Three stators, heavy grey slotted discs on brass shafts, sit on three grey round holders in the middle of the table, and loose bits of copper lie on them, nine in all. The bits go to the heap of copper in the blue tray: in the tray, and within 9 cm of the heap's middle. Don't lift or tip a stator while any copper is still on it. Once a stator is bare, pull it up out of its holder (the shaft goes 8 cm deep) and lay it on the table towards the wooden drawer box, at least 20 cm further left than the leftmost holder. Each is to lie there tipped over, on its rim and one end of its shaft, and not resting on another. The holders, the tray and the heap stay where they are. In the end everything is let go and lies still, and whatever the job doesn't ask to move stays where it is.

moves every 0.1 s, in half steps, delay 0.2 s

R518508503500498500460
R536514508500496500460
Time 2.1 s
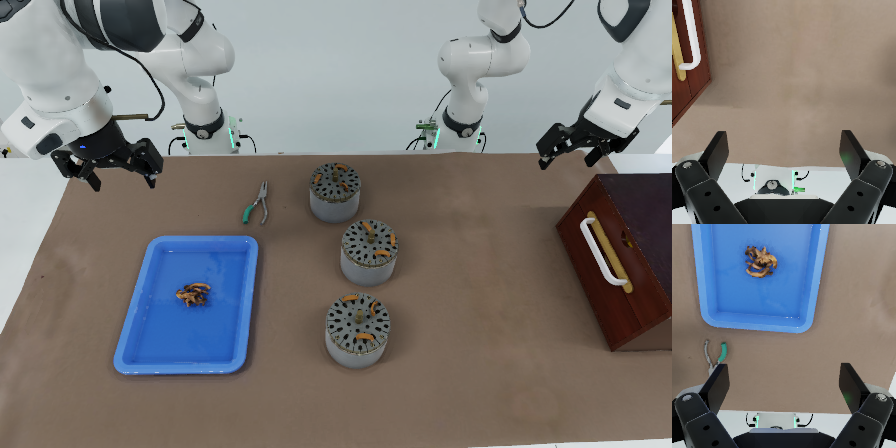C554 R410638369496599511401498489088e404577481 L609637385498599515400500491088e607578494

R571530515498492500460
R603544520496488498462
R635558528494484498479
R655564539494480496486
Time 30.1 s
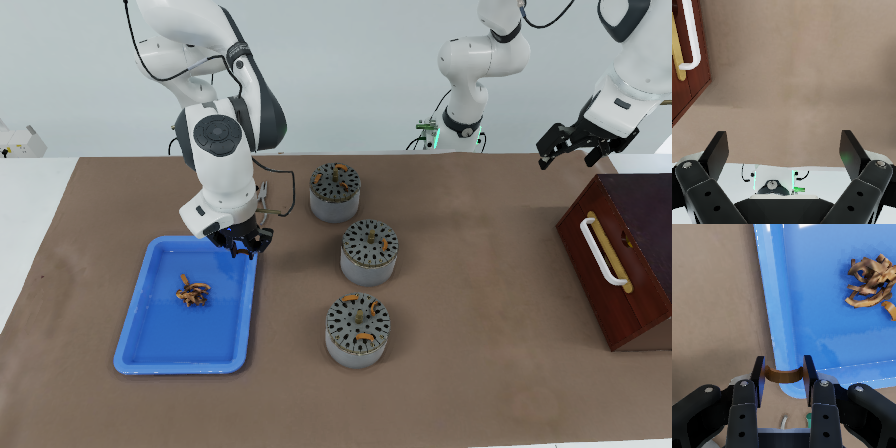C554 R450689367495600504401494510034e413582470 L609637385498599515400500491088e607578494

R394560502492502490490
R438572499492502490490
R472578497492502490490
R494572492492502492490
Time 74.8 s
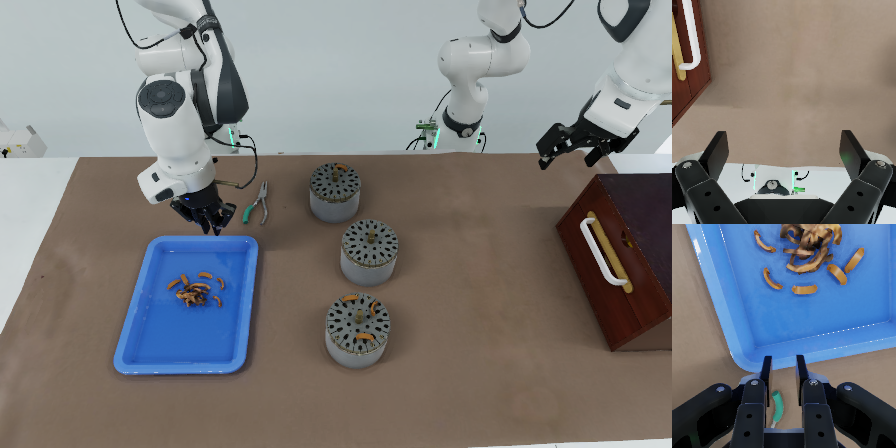C554 R437684381500600501401500514022e407575489 L609637385498599515400500491088e607578494

R569470573494418510500
R571472573494418510500
R573474575494420510500
R573476575494420510500
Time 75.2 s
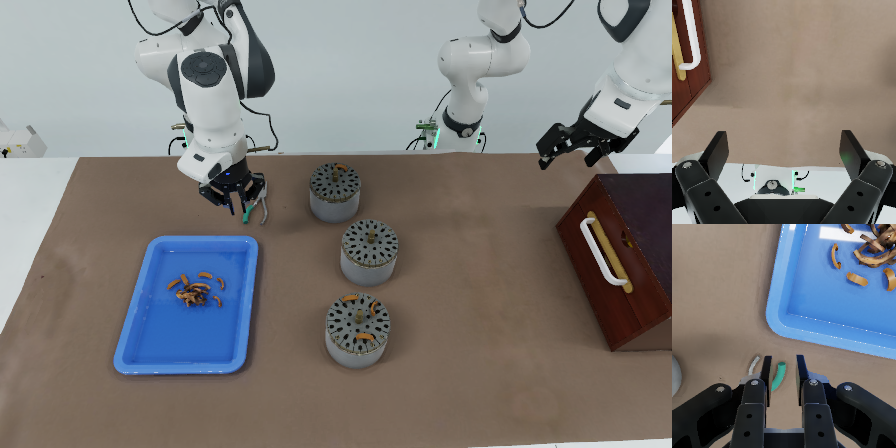C554 R449679391499600500403499477022e407574497 L609637385498599515400500491088e607578494

R579478577492420510500
R581480579492418508500
R587486584492420508500
R592488586494424508500
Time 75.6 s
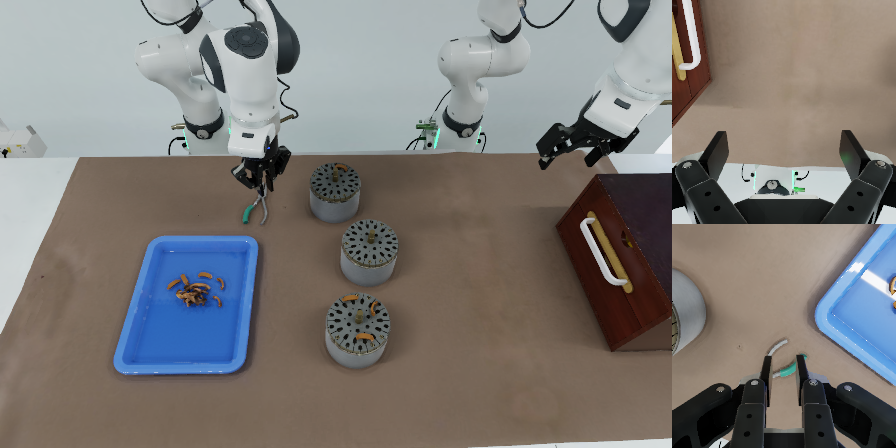C554 R465675403498600497424496435022e407574503 L609637385498599515400500491088e607578494

R583494578494438506500
R573496565494450506500
R550498546494466504500
R533498529496476504500
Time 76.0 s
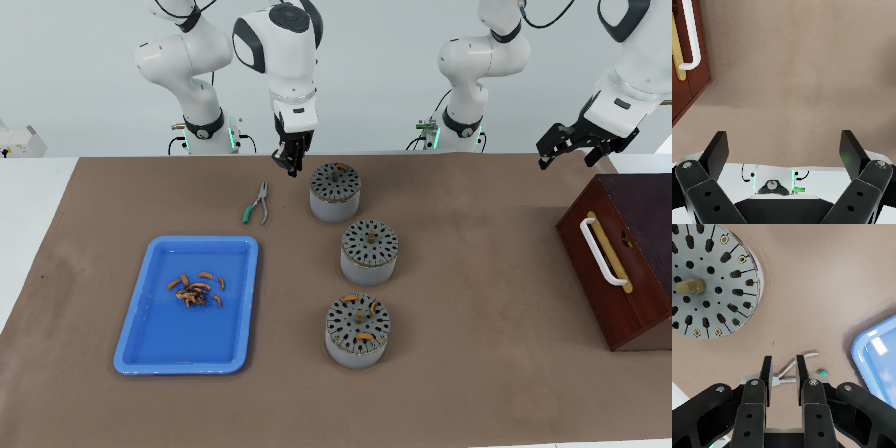C554 R481673417497600495454494412022e406574507 L609637385498599515400500491088e607578494

R515498513496486502500
R504498502496492502500
R498498496496496502500
R498498494
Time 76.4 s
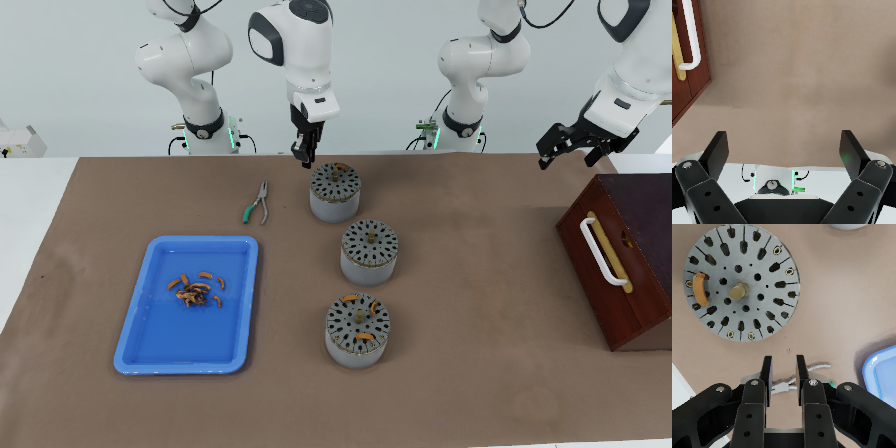C554 R487673422497600494465494407022e407574508 L609637385498599515400500491088e607578494

R498498494
R498498494
R498498494
R498498496
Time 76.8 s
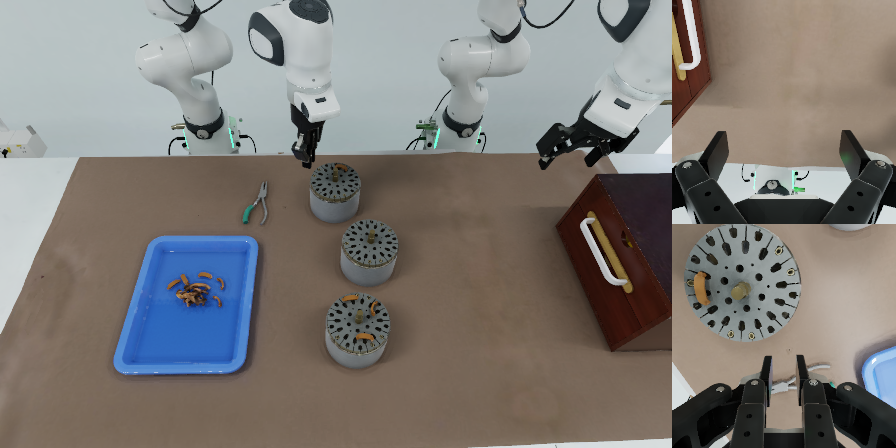C554 R487673422497600494466494406022e407574508 L609637385498599515400500491088e607578494

R500498496
R500498496
hold
hold
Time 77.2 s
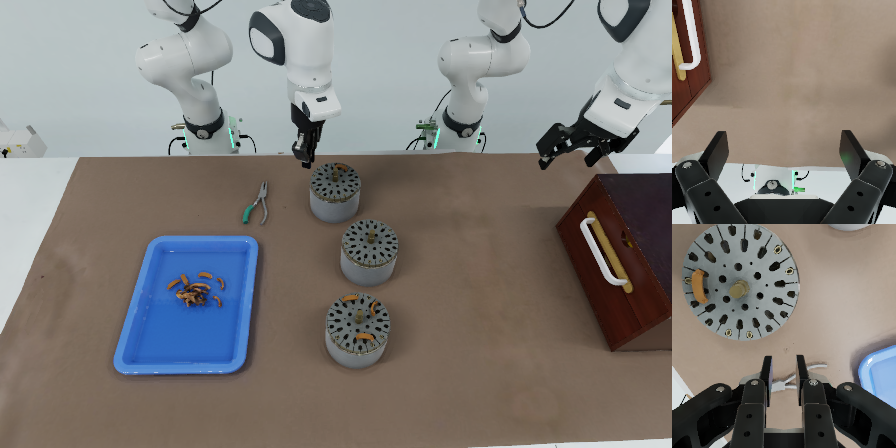C554 R486673422496600493467492406022e407574508 L609637385498599515400500491088e607578494

hold
hold
hold
hold
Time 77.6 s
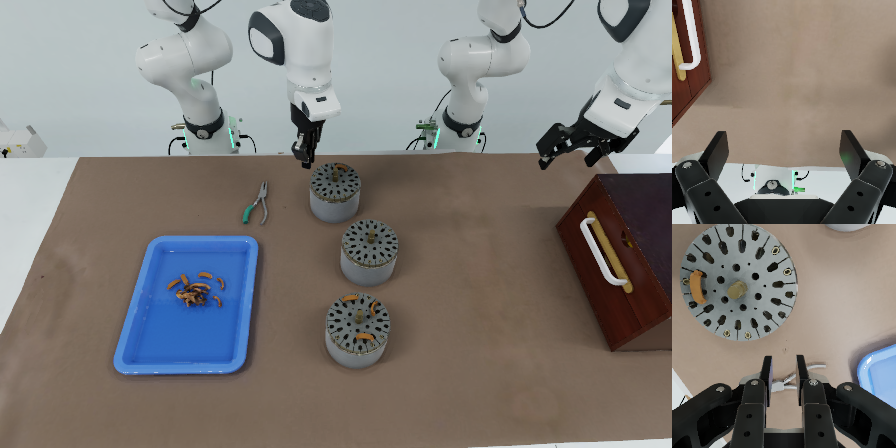C554 R486673422496600493467492406022e406574508 L609637385498599515400500491088e607578494

R513502513
R529502523
R558506546
R581508563
